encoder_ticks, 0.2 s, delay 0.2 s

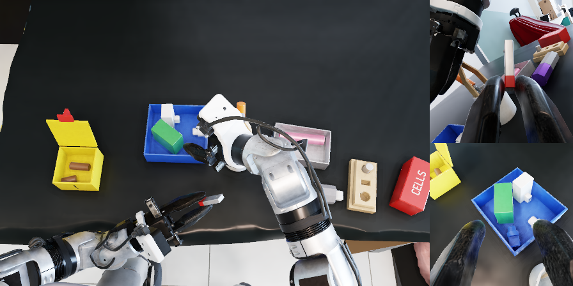R joints -50 -25 32 7 27 54 36, 341 28 124, 28 74 -61, 89 -44 -13, 40. L joints -15 30 -58 25 16 -47 31, 236 -2 99, 63 -75 18, -59 -62 -52, 8. Camera 91 -61 740, 37 9 -92, 24 -97 0
1474,1759,2407,2129,2354,2663,2461,40,1881,2391,1385,2335,2229,1508,2396,8

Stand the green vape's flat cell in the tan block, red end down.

1603,1639,2236,1993,2485,2695,2538,32,1848,2321,1377,2368,2128,1513,2343,0
